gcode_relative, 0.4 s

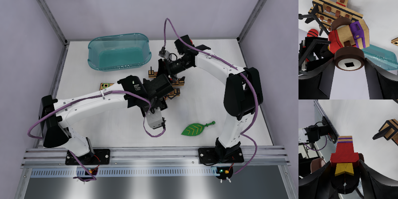R 290 -19 176, -12 84 -53, 32 -48 -82, 44. L 222 9 209, 40 -21 -89, -22 92 -32, 52. Camera -165 17 872, 48 0 -88, -1 -100 -1

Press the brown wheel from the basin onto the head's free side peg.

T1 G91 G1 X0.0 Y0.0 Z0.0 A0.0 B0.0 C0.0 S29.7
T2 G91 G1 X-0.5 Y-0.4 Z0.0 A0.2 B-0.1 C0.0 S38.2
